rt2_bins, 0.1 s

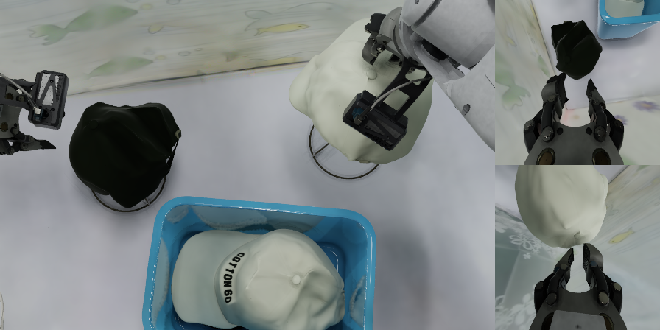R 547 -185 423, 29 7 -96, 59 78 23, 17. L 548 274 293, -4 -53 -85, -96 25 -12, 36. Camera 193 41 1269, 26 -4 -96, -14 -99 0

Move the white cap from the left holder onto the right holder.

0 136 112 119 135 133 107 255 128 128 128 128 128 128 178
